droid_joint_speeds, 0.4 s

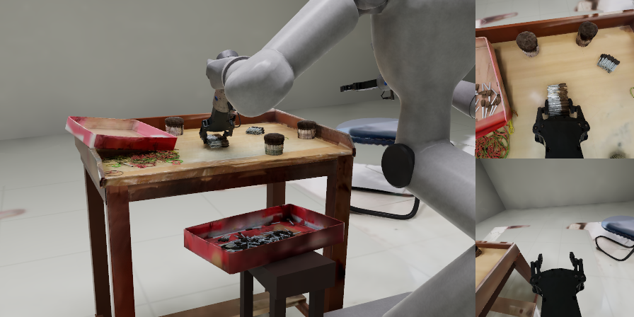R joints 0 9 0 -103 11 27 7, 569 -208 120, 95 17 -25, 17 -99 -4, 70. L joints 8 53 4 -109 -64 51 16, 438 353 25, 61 -6 -79, -11 -99 0, 51. Camera -901 875 348, 88 -39 -26, -40 -91 0

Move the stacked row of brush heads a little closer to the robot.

[0.00, 0.00, 0.00, 0.00, 0.00, 0.00, 0.00, 0.00, -0.01, 0.06, 0.08, 0.03, -0.05, -0.10, 0.01, 0.88]
